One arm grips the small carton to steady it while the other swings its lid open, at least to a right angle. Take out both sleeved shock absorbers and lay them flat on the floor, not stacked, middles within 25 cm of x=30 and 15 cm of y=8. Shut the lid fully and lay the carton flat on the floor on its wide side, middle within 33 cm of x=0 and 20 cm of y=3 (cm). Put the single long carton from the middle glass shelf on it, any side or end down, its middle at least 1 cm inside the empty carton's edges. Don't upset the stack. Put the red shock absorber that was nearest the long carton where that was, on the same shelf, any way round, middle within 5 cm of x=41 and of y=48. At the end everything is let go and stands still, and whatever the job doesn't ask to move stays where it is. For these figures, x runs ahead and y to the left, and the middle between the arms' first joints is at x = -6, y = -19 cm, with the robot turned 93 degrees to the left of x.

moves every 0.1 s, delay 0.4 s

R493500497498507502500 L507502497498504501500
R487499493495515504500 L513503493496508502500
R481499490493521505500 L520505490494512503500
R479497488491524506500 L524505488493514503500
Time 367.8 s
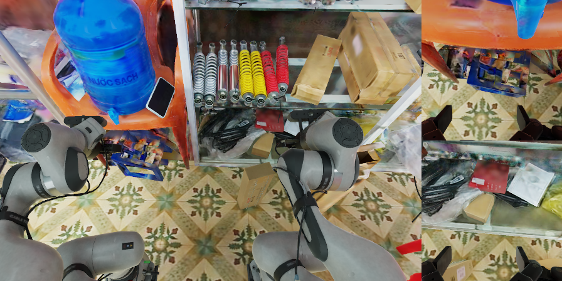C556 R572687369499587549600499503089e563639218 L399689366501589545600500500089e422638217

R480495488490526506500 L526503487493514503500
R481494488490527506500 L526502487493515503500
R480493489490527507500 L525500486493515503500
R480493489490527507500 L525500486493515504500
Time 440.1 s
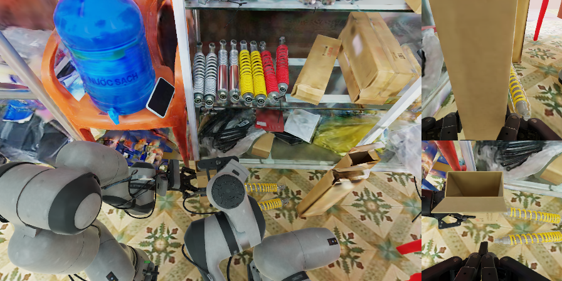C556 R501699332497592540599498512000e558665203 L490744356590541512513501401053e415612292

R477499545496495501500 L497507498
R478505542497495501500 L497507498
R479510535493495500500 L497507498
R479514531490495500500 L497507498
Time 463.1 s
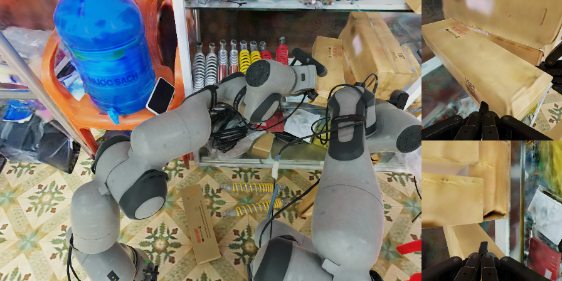C556 R616655401509549587496587451000e541618251 L588654407568558544554501416000e449626309

R453505477498494502500 L508501452500503498500
R453505478498494502500 L508500452500504498500
R454506478498494502500 L508501452500504498500
R454506478499494502500 L509500452500503498500
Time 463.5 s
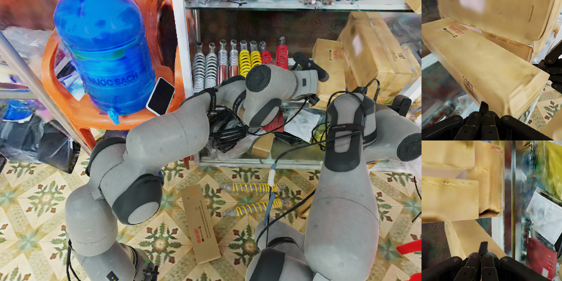C556 R615654396510548587496588452000e537621247 L587654401568558544554501416000e447624306

R454506478499494502500 L509500451500503498500
R454507478498494502500 L509500451500504498500
R454508478498494503500 L509500451500504498500
R456508484498493503500 L510500457500504498500
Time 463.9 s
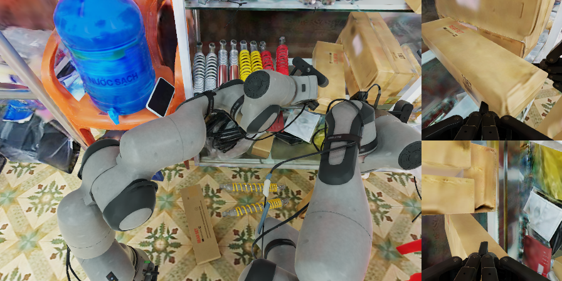C556 R613654390511548587496587452000e532625243 L586654396568558544554501416000e445621303

R458507490498493503500 L512499462500504498500
R460508495498493503500 L514499466499504498500
R461508498498493503500 L516499469499504498500
R471508493498493503500 L509498476499504498500
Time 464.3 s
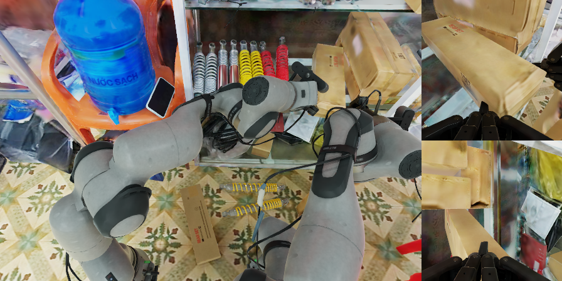C556 R612653385511548587496587452000e528628239 L584654391568559544554502416000e443619300

R481509487498493503500 L502496483499504497500
R489510481498494503500 L495494489499504498500
R499509477499495502500 L488492495500504498500
R495506469499496500500 L477486489501503499500
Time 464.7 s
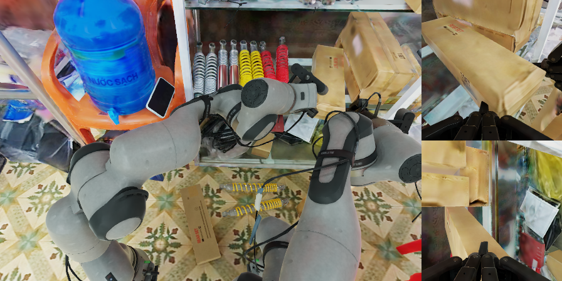C556 R611653384511548587497587452000e527630238 L583654390568559544554502416000e442618299

R490505461499497499500 L467483482
R480504466501501498540 L460480473
R472504474504506497540 L456479466
R472507482504507498540 L461485469
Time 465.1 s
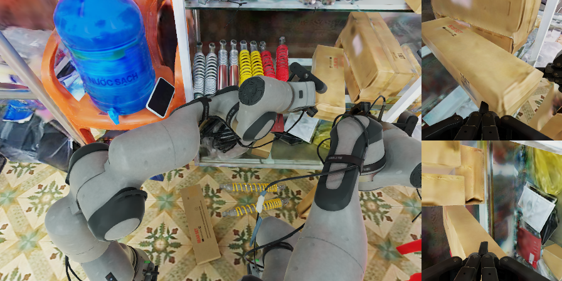C556 R612654379506549587495587451000e526632236 L582652390570558542552499415000e440618297

R469508493506510498540 L460488469
R473507500507513498540 L462491471
R476508504508513498540 L464493473
R483508502506510499540 L471497479
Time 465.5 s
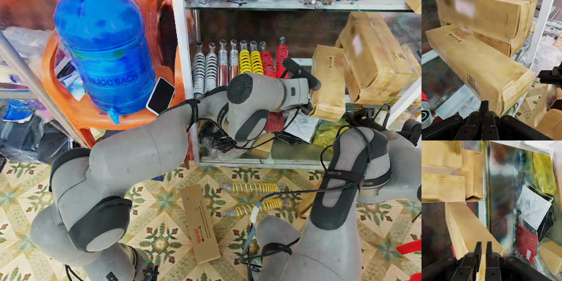C556 R607652373507548588496588453020e520639232 L574644384571556543552500414000e433614291

R486506500506509499540 L473498481
R488504500506508500535 L476499484
R488503501507508500526 L477499485
R489504500506507500517e493519492 L480499487
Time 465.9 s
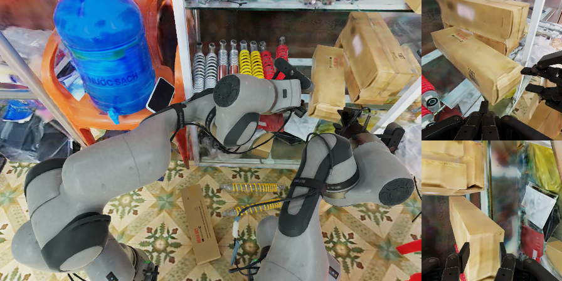C556 R600653375516543589494590458055e514647229 L567640378571556543552500414000e427612284

R490504499505506500509e492519493 L481500488
R492503497505506500500 L482500489
R495502496505506499500 L483500490
R498502495504506499500 L484501491
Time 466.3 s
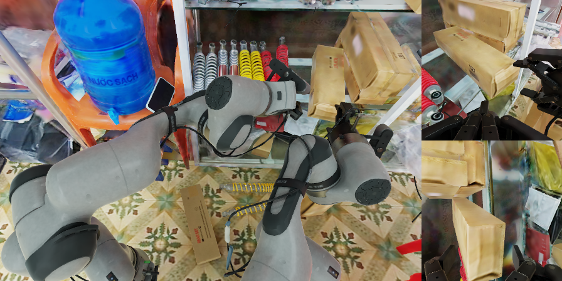C556 R597653377521539589492592461089e512650228 L563638375570557543552500414000e423611280

R498503495504506499500e492517496 L484501491
R497502495504506500500e491517496 L484501491
R500502494504505500500 L486502493
R502502492503505499500 L488503494
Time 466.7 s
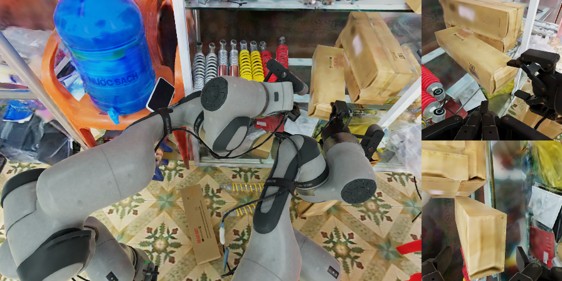C556 R594653378523537590492593464089e510652229 L561637373570557543552501414000e421611278

R504502491503505499500 L489503495
R504502491503504499500 L490504496
R504502491502504500500 L490504496
R504502491502504500500 L490504496
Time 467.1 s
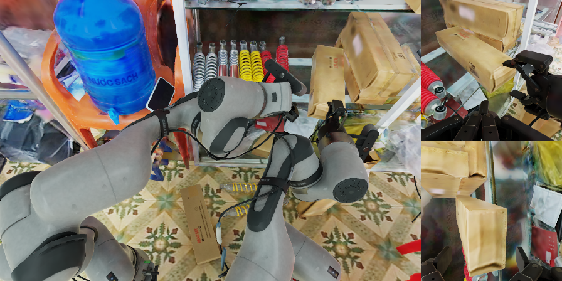C556 R592653379524536590491593465089e508653229 L560636372570557543552501414000e420611277

R504502492502504500500 L490503496
R504502492502504500500 L490503496
R503502492502504500500 L490503496
R503502492502504499500 L490503496
R503502492502503499500 L491503496
R503502492502503499500 L492503497
R504502492502504499500 L494502497
R504502492502504499500 L496501497
